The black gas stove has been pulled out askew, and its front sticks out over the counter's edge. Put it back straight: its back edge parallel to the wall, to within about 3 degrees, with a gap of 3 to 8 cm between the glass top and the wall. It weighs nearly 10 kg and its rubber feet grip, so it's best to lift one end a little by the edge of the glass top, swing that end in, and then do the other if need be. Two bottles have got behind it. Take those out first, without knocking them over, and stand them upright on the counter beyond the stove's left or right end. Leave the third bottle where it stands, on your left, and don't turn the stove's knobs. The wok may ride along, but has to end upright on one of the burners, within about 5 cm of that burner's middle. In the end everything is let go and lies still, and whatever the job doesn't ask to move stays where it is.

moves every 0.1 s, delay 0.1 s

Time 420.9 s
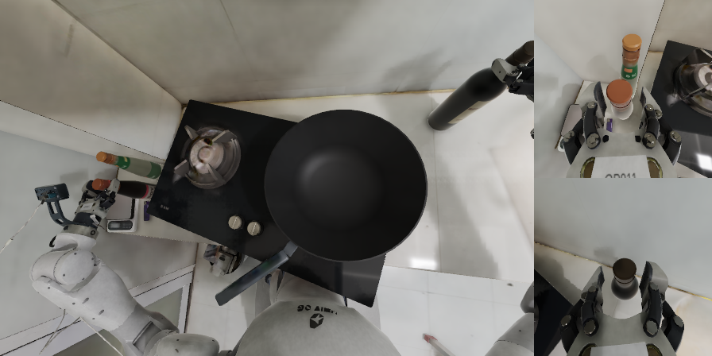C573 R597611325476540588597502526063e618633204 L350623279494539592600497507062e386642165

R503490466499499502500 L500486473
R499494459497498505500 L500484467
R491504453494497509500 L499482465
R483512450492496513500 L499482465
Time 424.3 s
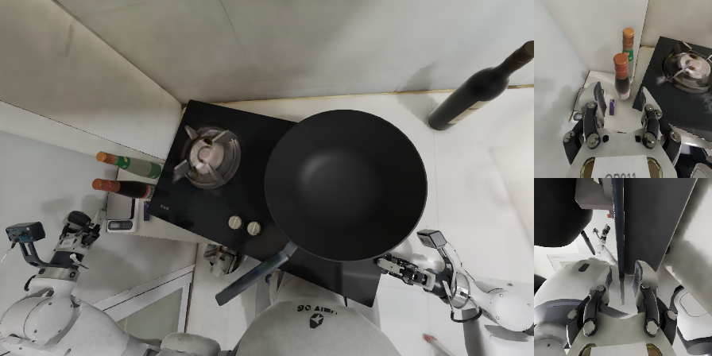C573 R537653224405499533499600499015e592648124 L352613258494538592600498508062e389639151

R497501498500499500480
R498499498500499500493
R497495499500499500493e509492500
R496490499500499500493e511490500
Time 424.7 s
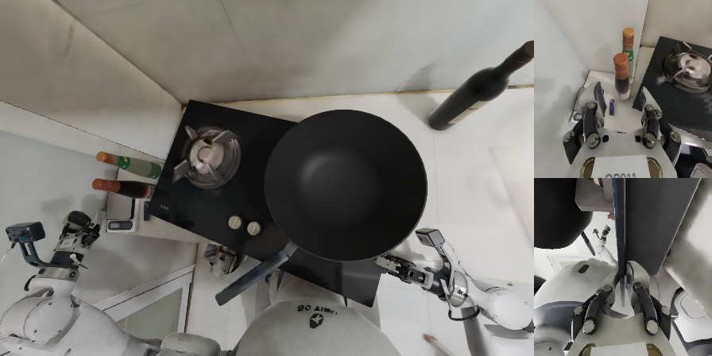C573 R537653224405501532500600498009e596645124 L352613258494538592600498508062e389639151

R495486499
R494482499
R494478499503499502492
R493473499503499502492
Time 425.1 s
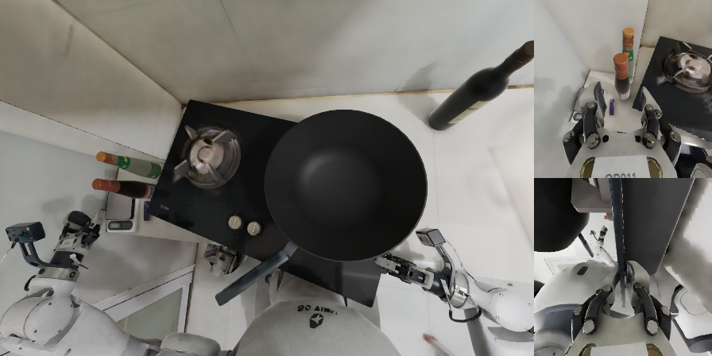C573 R537653224406505533503600494010e598643124 L352613258494538592600498508062e389639151

R492469499504499502492e506495501
R491465499505498503491e507495502
R490464499504497504491
R490464499504498504491
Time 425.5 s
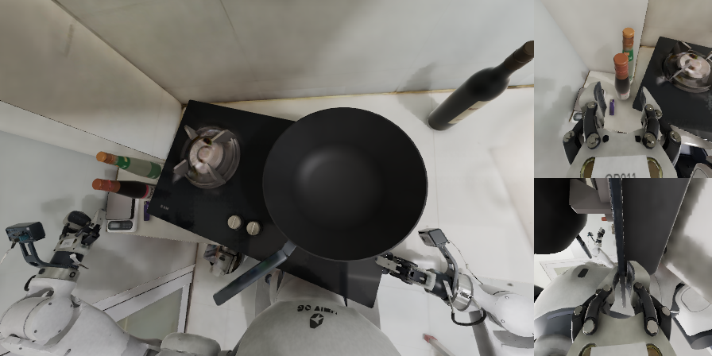C573 R537650224406509533507599492010e600641124 L352613258494538592600498508062e389639151

R492466500505498504491
R494468502505497504491
R499471507505497504491
R503473511506497504491
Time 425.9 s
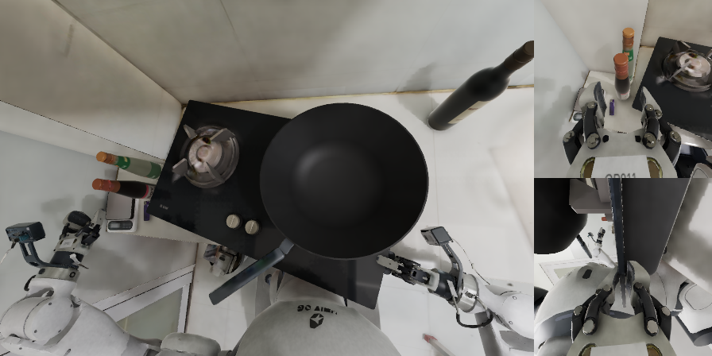C573 R537646226406511532508599492010e603641127 L352613258494538592600498508062e389639151

R510477517506497505491
R514478522505497505491
R517479526505497505491
R518478528505497505491
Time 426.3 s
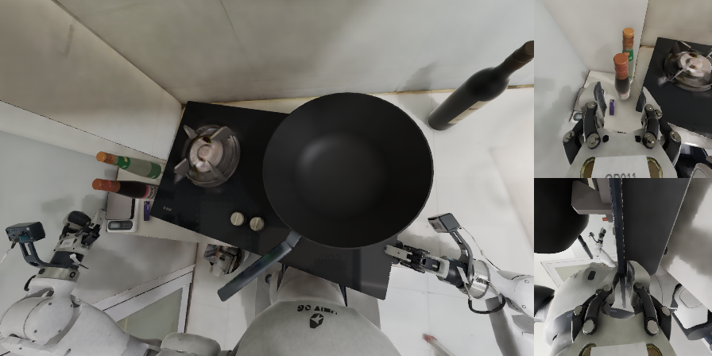C573 R545646235405510529508599492010e611642139 L352613258494538592600498508062e389639151

R519478531505497504491
R520477533506497504491
R519477533506497504491
R518476534506497505492
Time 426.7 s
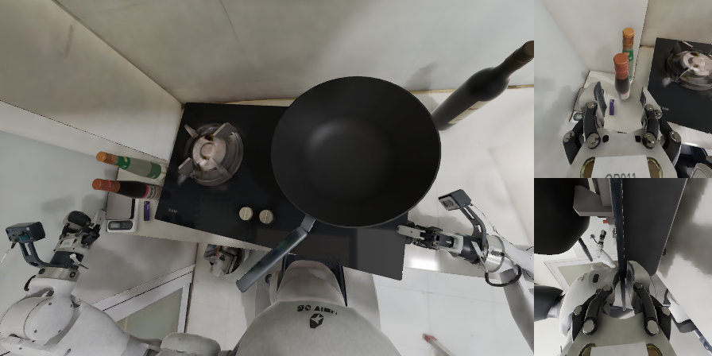C573 R553647248404510525509599492010e620639153 L352613258494538592600498508062e389639151

R516475532506497505492
R515474531506498505492
R511473526506499505491
R509472523506499504491
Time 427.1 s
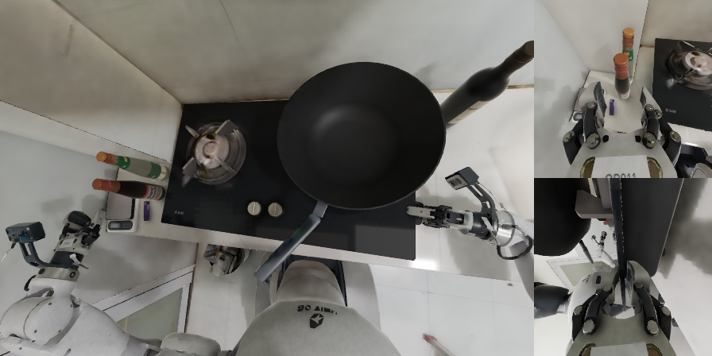C573 R558648257403510522509599492010e625635163 L352613258494538592600498508062e389639151

R506473517506499505491
R504473513507499506491
R501475509507500507491
R500476506507500507491e502497505
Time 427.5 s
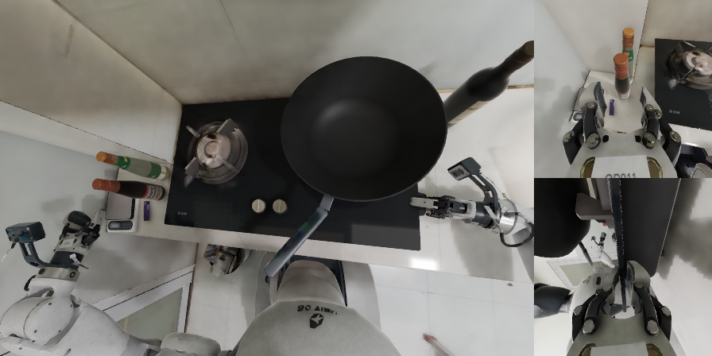C573 R560650260403509521508599493010e626634168 L352613258494538592600498508062e389639151

R500478505507500507491e501498504
R500480505506500507491
R500481506506501508491
R500482506506501507491
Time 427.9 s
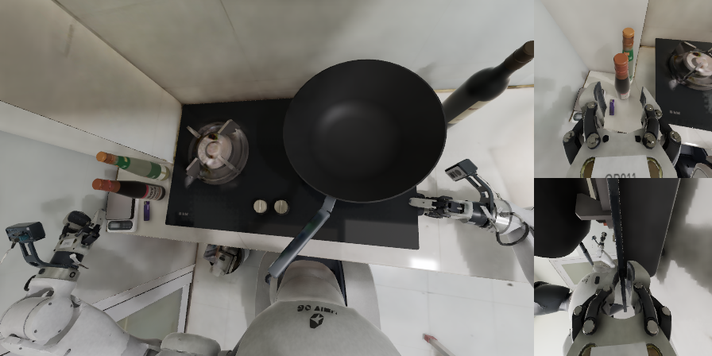C573 R561653260402507521505600493011e626635169 L352613258494538592600498508062e389639151

R500485505506501506491
R499490505505501505491
R499495504504501504492e500501503
R499500503503501503492e501499503
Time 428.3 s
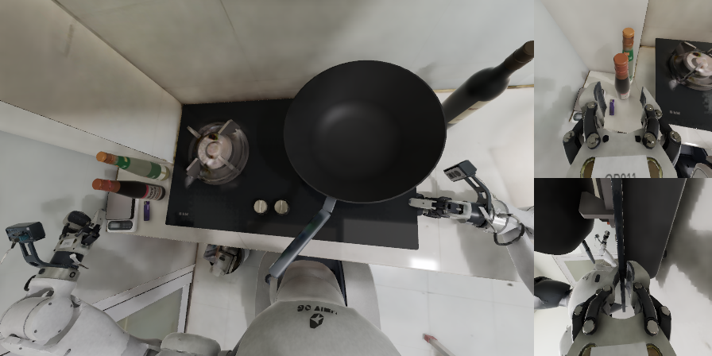C573 R561653260402501521500600498009e625636169 L352613258494538592600498508062e389639151

R499500503501501501533
R499499503500501500533
R500499501500500500525
R500499500501500500507
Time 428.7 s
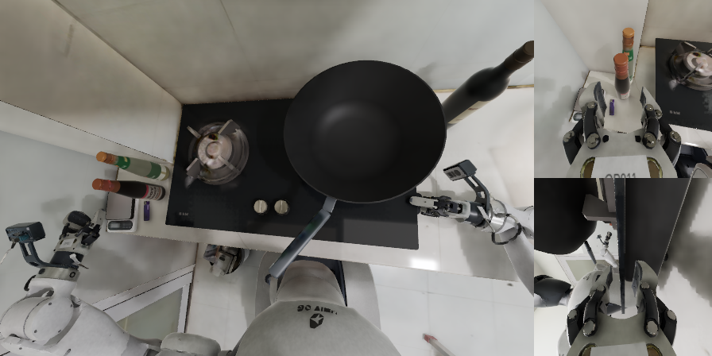C573 R561653261402500522499600498039e625636170 L352613258494538592600498508062e389639151

hold
hold
hold
R509499491500506500506
R519499482500511500506
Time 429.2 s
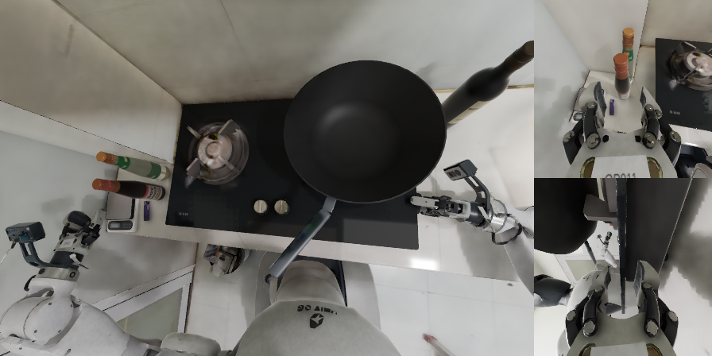C573 R563652259404498528498600500043e624635162 L352613258494538592600498508062e389639151

R526503471498515499516
R531502466498519500513
R532499468499520500514e463516429
R528496474500517500507
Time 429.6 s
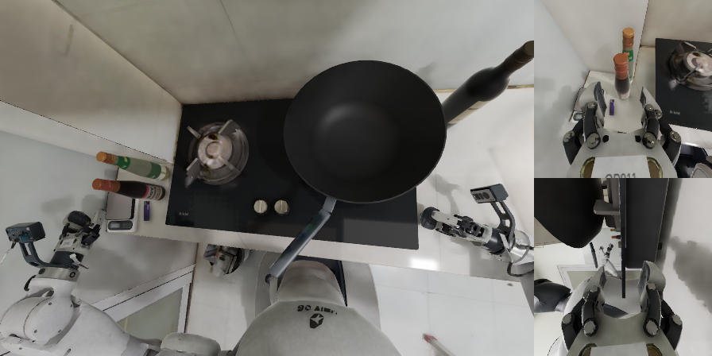C573 R573653249412500547499600498059e620634146 L352613258494538592600498508062e389639151

R514497486501509500500
R505499495500503500500
hold
hold
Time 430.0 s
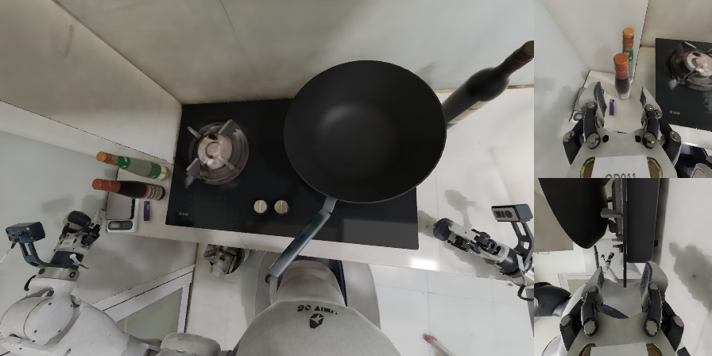C573 R577652246416500554499600499062e614635136 L352613258494538592600498508062e389639151

hold
hold
hold
hold
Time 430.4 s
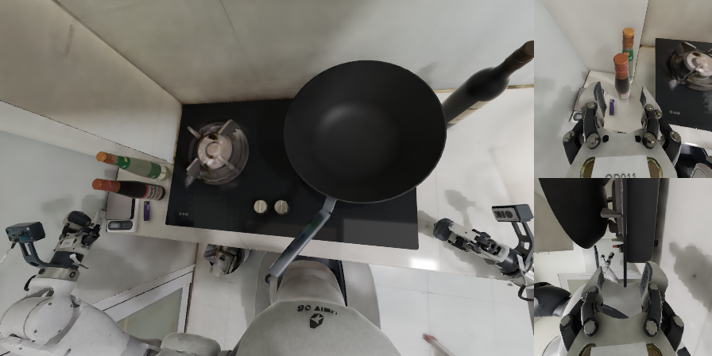C573 R577652246416500554499600499062e614635136 L352613258494538592600498508062e389639151

hold
hold
hold
hold
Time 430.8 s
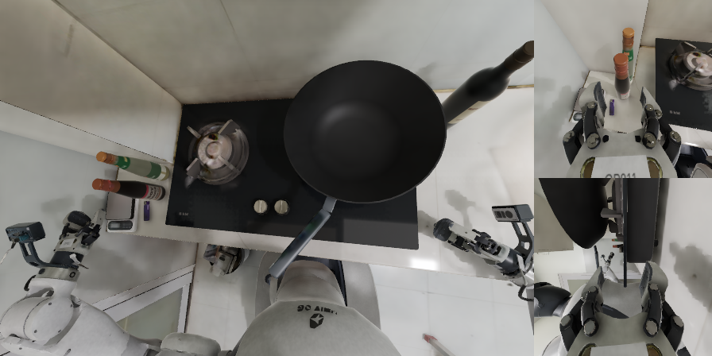C573 R577652246416500554499600499062e614635136 L352613258494538592600498508062e389639151

hold
hold
hold
hold
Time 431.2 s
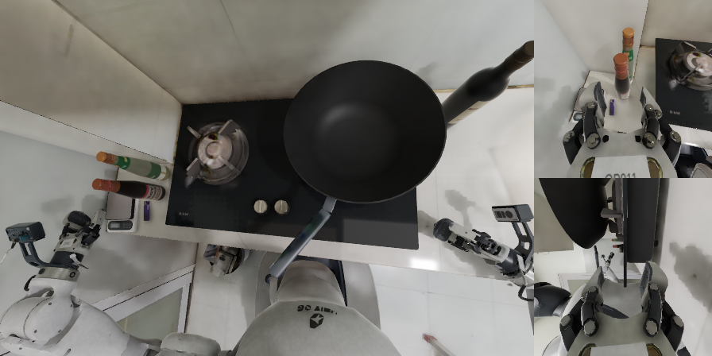C573 R577652246416500554499600499062e614635136 L352613258494538592600498508062e389639151

done
